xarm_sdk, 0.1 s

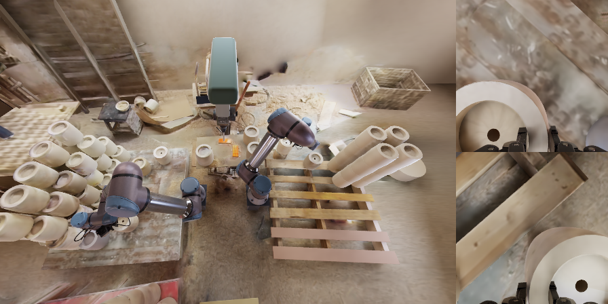R 467 -596 167, 0 1 -100, 71 71 0, 24. L -212 766 175, 0 0 -100, -71 70 0, 25. Camera -356 -5 1403, 52 -1 -86, 0 -100 0
right.set_servo_cartesian([466.7, -595.7, 167.5, 179.8, -0.3, 135.1])
right.set_gripper_position(234)
left.set_servo_cartesian([-212.3, 766.1, 175.4, -179.8, -0.1, -134.8])
left.set_gripper_position(243)

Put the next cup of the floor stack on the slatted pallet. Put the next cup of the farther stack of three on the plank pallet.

right.set_servo_cartesian([467.0, -595.8, 167.7, 179.9, -0.2, 135.1])
right.set_gripper_position(0)
left.set_servo_cartesian([-217.5, 773.6, 154.8, -179.9, -0.1, -134.8])
left.set_gripper_position(4)
